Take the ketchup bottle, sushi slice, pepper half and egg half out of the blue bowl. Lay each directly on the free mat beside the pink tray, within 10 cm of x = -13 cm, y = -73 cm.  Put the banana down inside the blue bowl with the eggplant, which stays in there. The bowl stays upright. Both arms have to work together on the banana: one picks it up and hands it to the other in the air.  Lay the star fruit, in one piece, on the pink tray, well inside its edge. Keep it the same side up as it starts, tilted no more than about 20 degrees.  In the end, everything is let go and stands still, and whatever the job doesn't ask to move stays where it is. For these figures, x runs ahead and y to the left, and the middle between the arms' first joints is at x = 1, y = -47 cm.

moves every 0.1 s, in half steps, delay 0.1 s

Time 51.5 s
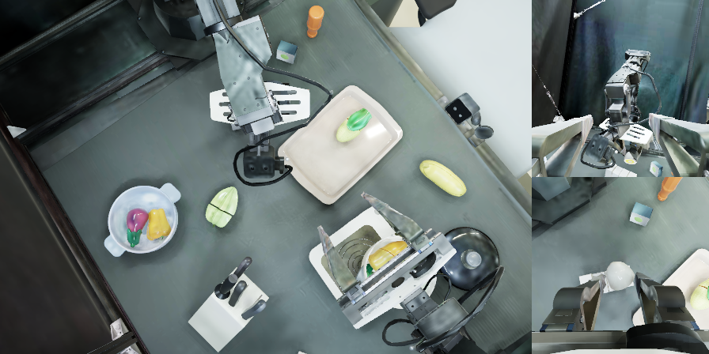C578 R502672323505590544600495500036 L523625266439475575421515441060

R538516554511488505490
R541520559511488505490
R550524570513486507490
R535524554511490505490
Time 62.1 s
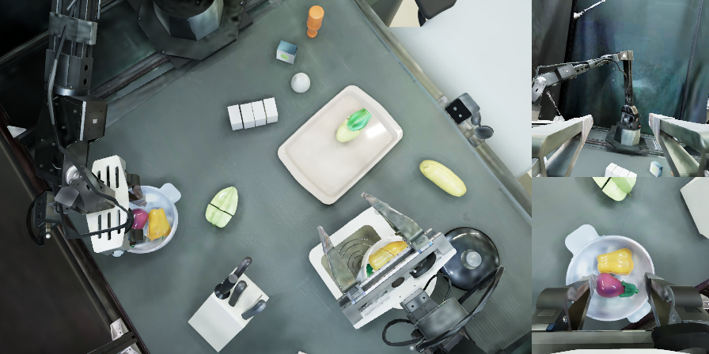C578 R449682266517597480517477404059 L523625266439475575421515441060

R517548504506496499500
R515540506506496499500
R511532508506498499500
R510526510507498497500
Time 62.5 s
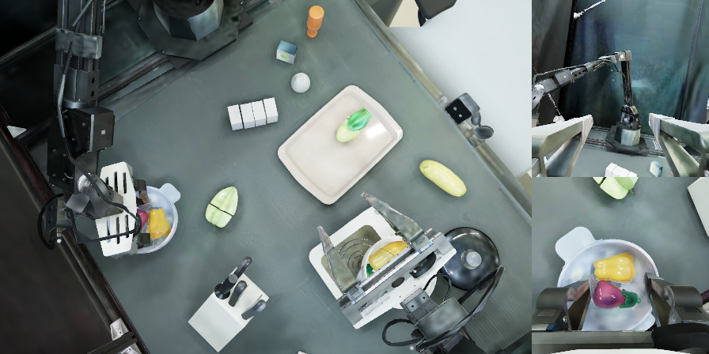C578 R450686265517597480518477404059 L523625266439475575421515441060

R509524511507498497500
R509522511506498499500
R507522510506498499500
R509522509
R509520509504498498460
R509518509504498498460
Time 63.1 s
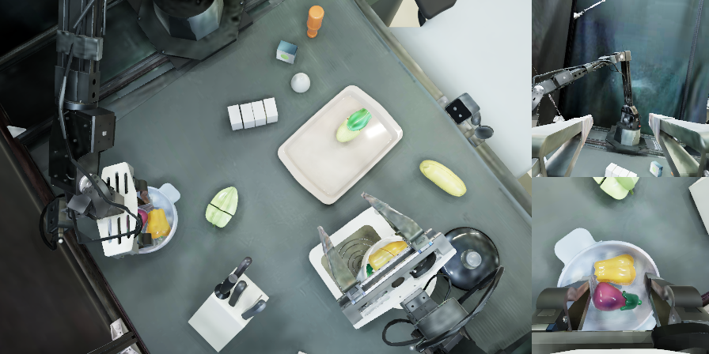C578 R450687266517597481517478404053 L523625266439475575421515441060

R507516507504498498467
R506522512506496499476
R507524515507496500486
R510524514507496500500
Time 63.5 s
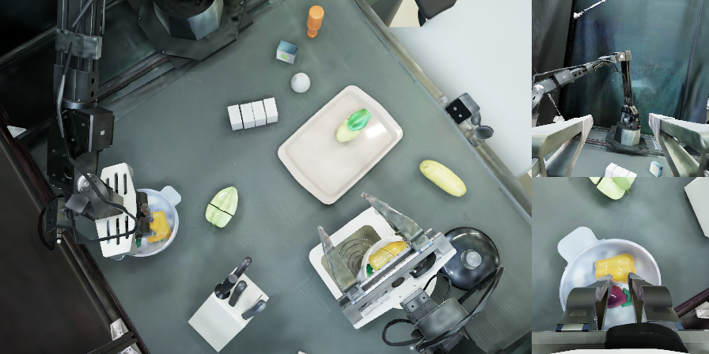C578 R450686265517596479517476404017 L523625266439475575421515441060

R509522511507496500500
R510524514507496500500
R509522511506498499500
R509514511506498499500
R509508509
R511492513
R511478515
R511452515
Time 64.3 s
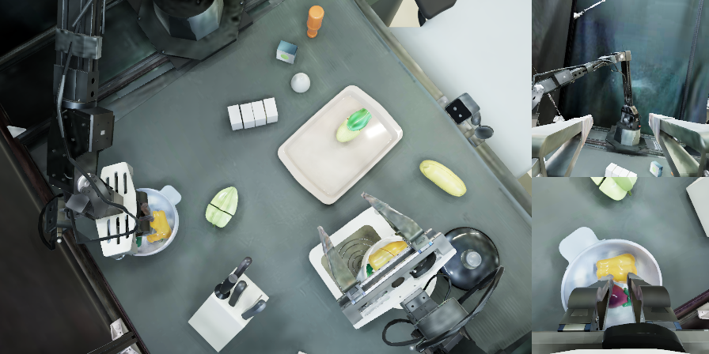C578 R450686266518597481517478404015 L523625266439475575421515441060

R510428510
R506418502
R501422498
R500446497
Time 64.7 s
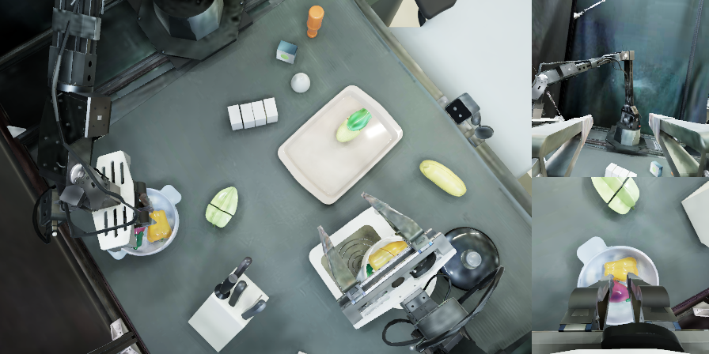C578 R452677269518597484518481403015 L523625266439475575421515441060

R499466494
R500480493
R499482492
R499484492
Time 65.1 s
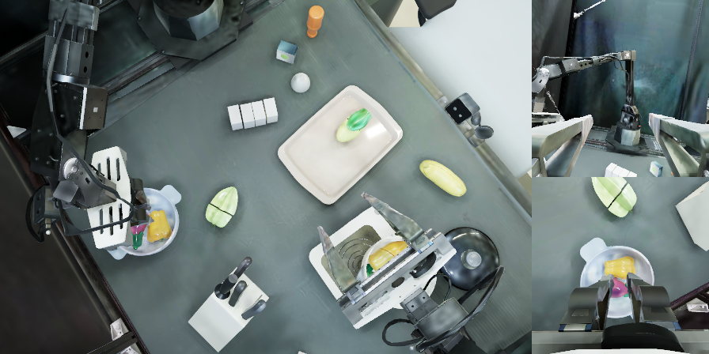C578 R452674269518597484518481403015 L523625266439475575421515441060

R499484494
R499486494
R500492497
hold
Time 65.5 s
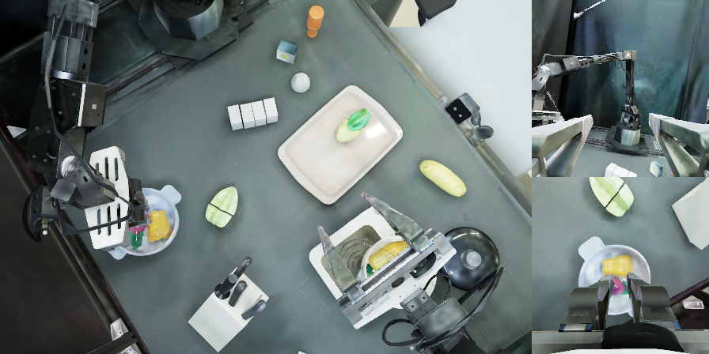C578 R452672268518597483518480404015 L523625266439475575421515441060

hold
hold
hold
R497506498502502504540
R492514497505506506540
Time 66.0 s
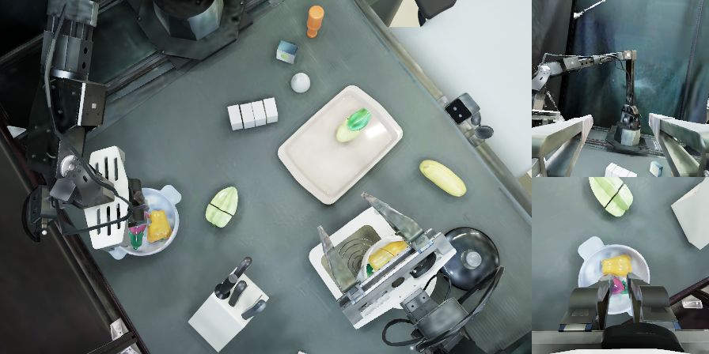C578 R451672268517597483518480404021 L523625266439475575421515441060

R490524497506508509533
R490536497507508510513
R491542499507508507500
R493542500507504507500
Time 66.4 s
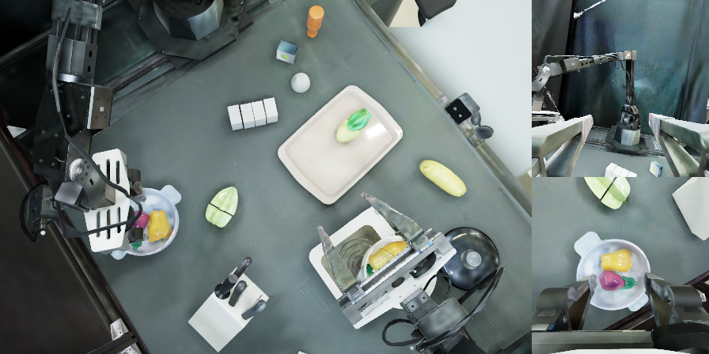C578 R450674267511598483514481403059 L523625266439475575421515441060

R496542502507502505500
R499542504506500502500
R500536507506500499500
R500536510507500497500
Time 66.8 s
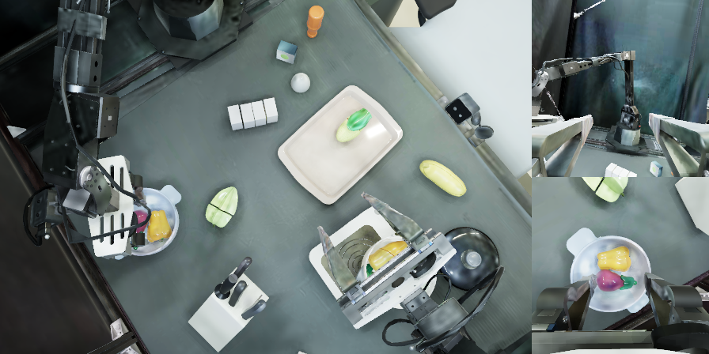C578 R449677266508598483513482403059 L523625266439475575421515441060

R503538510507500497500
R502538511508500499500
R502538511508500499500
R505540511507500497500
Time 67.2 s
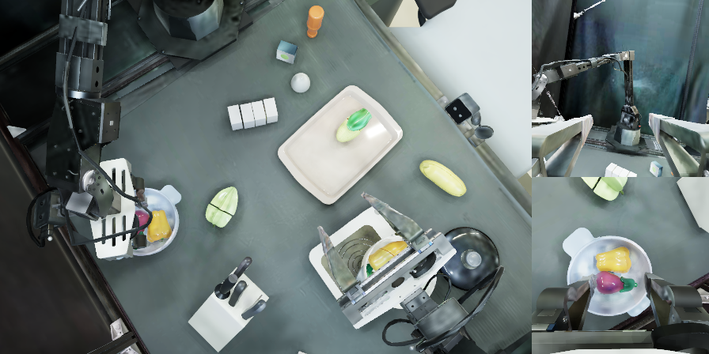C578 R449679265508598483512482402059 L523625266439475575421515441060

R503534510
R503530512506500499500
R502524514506498499500
R503524512506498499500
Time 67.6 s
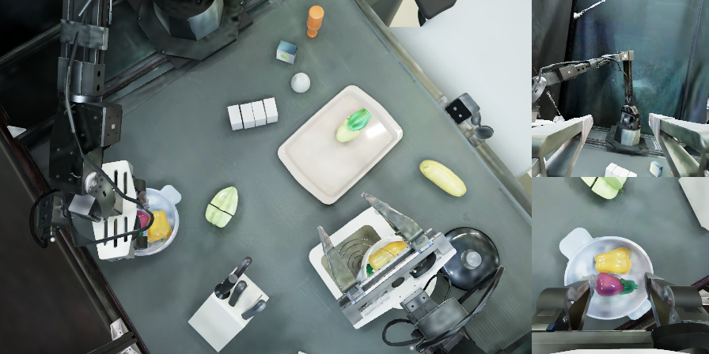C578 R449681265508598483512482402059 L523625266439475575421515441060

R503522512508498499500
R501522513506498499500
R502518511
R503510507
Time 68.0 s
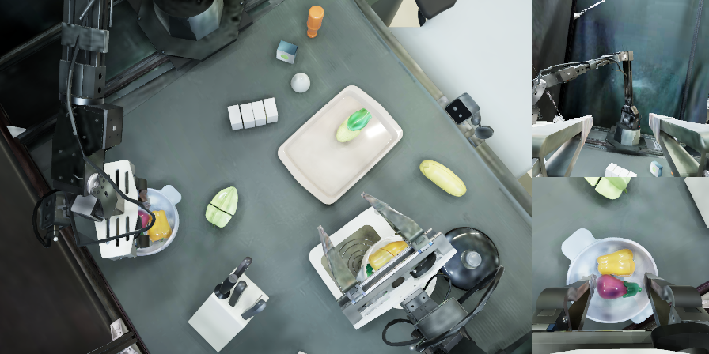C578 R449682266508598484512483402059 L523625266439475575421515441060

R500508503
hold
hold
hold
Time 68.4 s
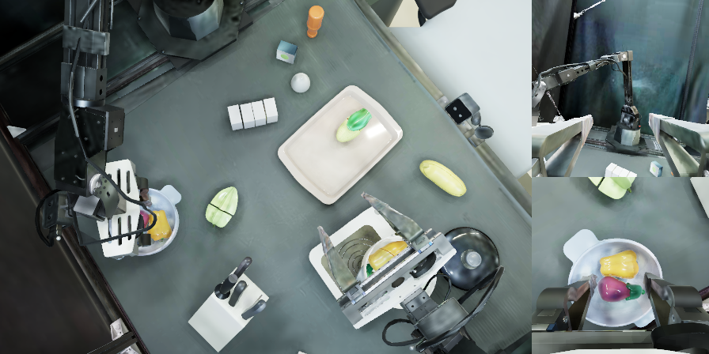C578 R449684266509599485513484402059 L523625266439475575421515441060

hold
R500504497
R502510497
R503514500
R503516500
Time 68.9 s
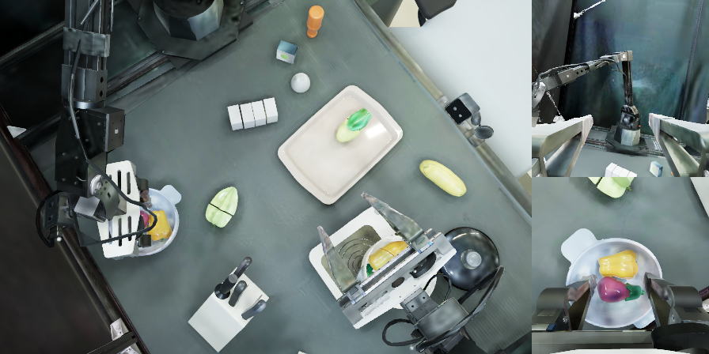C578 R449685266509598485513484402059 L523625266439475575421515441060

R504518501
R503518500
R504516501
R503516500
